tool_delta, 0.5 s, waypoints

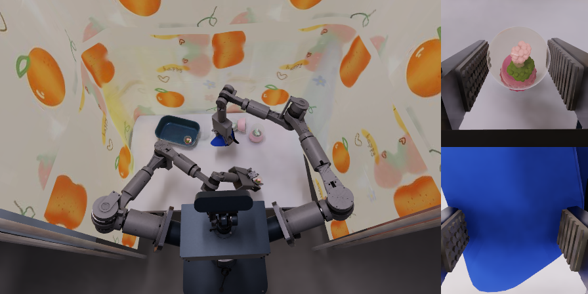R -3 1157 632, 1 100 0, 73 0 -69, 53. L 171 1169 415, 60 77 22, 35 -1 -94, 44. Camera 1304, -1 89 46, 100 1 0

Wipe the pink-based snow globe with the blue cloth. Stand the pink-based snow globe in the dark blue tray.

R576505484501499498459 L500500500500500500456
